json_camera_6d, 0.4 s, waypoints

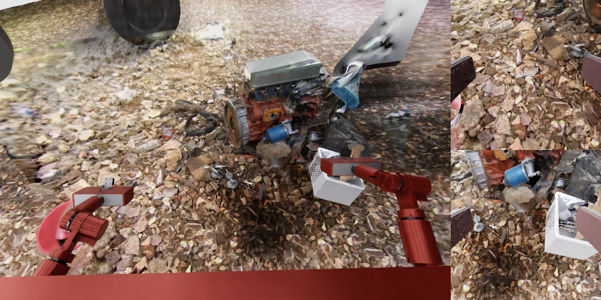R 412 32 839, 0 -16 99, 100 -2 0, 94. L -408 135 848, -3 -14 99, 100 0 3, 94. Base. Camera 1375, -2 -62 -78
{"right": {"position": [0.412, 0.032, 0.839], "rotation": [-0.022, -0.987, -0.161, 1.000, -0.022, -0.001], "gripper": 0.094}, "left": {"position": [-0.408, 0.135, 0.848], "rotation": [0.002, -0.989, -0.145, 0.999, -0.003, 0.033], "gripper": 0.094}, "base": [0.000, 0.000, 0.000]}

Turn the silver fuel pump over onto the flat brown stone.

{"right": {"position": [0.412, 0.031, 0.839], "rotation": [-0.020, -0.986, -0.164, 1.000, -0.020, 0.000], "gripper": 0.094}, "left": {"position": [-0.408, 0.135, 0.848], "rotation": [0.001, -0.989, -0.147, 0.999, -0.004, 0.032], "gripper": 0.094}, "base": [0.016, 0.012, -0.008]}
